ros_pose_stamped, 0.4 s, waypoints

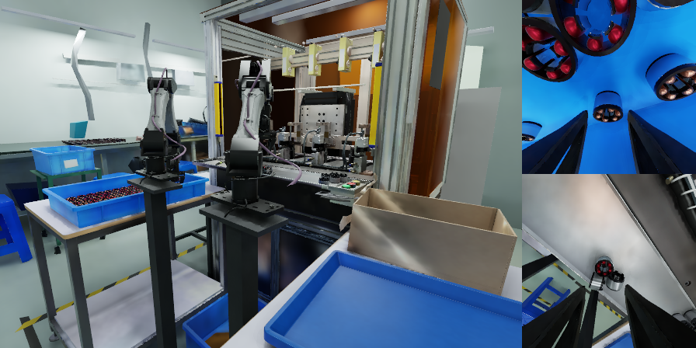R 386 72 222, 6 7 -100, 78 -62 1, 48. L 162 409 36, -12 -24 -96, 89 -46 0, 48. Camera -444 -705 376, 71 67 -21, 69 -73 0
right_pose: {position: {x: 0.3859, y: 0.0718, z: 0.2223}, orientation: {x: -0.899, y: -0.435, z: -0.045, w: 0.018}}
right_gripper: {position: 0.0484}
left_pose: {position: {x: 0.1621, y: 0.4088, z: 0.0355}, orientation: {x: 0.848, y: 0.513, z: -0.115, w: 0.071}}
left_gripper: {position: 0.0483}

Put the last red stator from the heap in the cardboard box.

right_pose: {position: {x: 0.3834, y: 0.0765, z: 0.2088}, orientation: {x: -0.897, y: -0.440, z: -0.031, w: 0.016}}
right_gripper: {position: 0.0486}
left_pose: {position: {x: 0.1621, y: 0.4088, z: 0.0356}, orientation: {x: 0.847, y: 0.514, z: -0.116, w: 0.071}}
left_gripper: {position: 0.0488}
